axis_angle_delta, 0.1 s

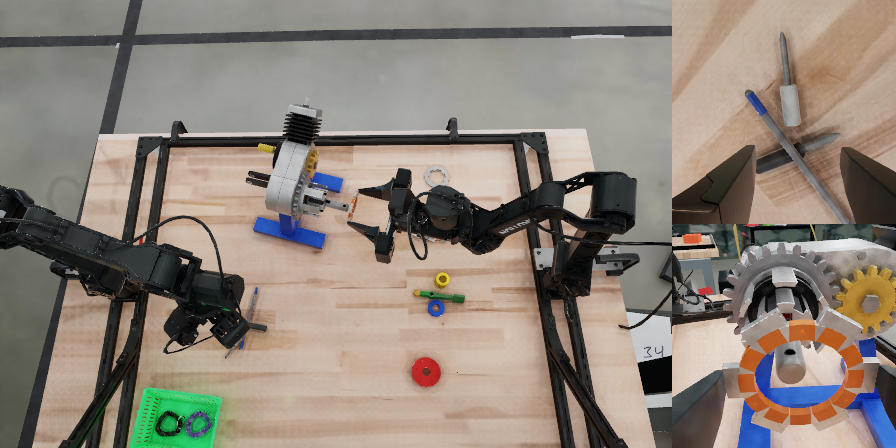R 124 -37 159, 29 95 -14, 96 -29 0, 69. L -86 231 71, -22 -23 -95, 64 70 -32, 39. Camera -276 -16 1053, 38 2 -92, 0 -100 -3

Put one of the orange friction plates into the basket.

right position: 0.9 3.4 -0.1; rotation: 0.49 0.11 0.86 0.4; gripper: 5.8
left position: 0.0 0.0 0.0; rotation: -0.40 -0.68 -0.61 0.1
